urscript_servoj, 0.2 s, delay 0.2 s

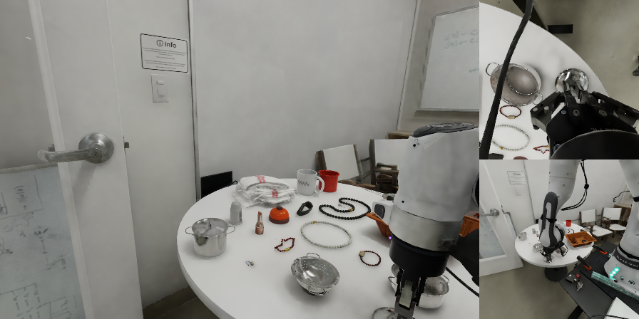R joints 26 36 -1 -138 7 175 20, 424 187 24, 0 0 -100, 3 100 0, 15. Camera 430 639 403, 61 -75 -25, -78 -63 1
servoj([0.4590, 0.6344, -0.0240, -2.4081, 0.1207, 3.0474, 0.3547])
rq_move(210)

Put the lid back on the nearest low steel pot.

servoj([0.4718, 0.5588, -0.0386, -2.4409, 0.1169, 3.0040, 0.3583])
rq_move(255)
